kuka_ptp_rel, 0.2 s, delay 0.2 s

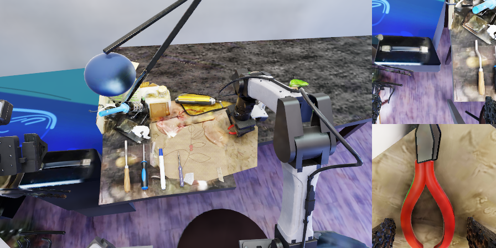R joints 6 128 97 -59 0 81, 417 -185 12, -2 0 -100, -97 -25 2, 64. L joints 48 69 90 -83 23 39, 208 365 313, 58 6 -82, 5 -100 -4, 94. Camera -1 32 709, 54 -3 -84, -5 -100 0

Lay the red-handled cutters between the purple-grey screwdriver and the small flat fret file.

R: PTP_REL {A1 0.00, A2 0.00, A3 0.00, A4 0.06, A5 0.00, A6 0.03}
R: GRIP(58.5)
